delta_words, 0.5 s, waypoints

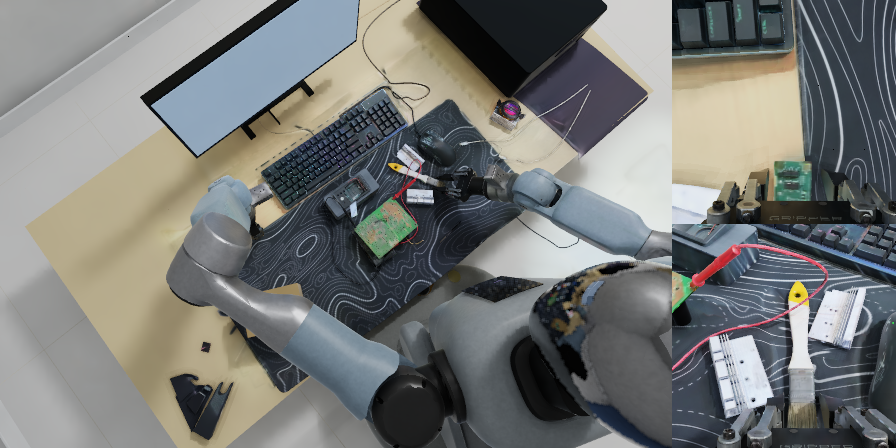R 295 1267 349, -62 74 26, 39 0 92, 30. L -225 1267 215, 3 100 -5, 51 -6 -86, 45. Camera 1277, 0 98 18, 100 0 0

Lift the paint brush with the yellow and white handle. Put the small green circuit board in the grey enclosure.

R left 1 tipaway 0 close 30 L left 1 down 2 away 1 tipaway 0 close 45
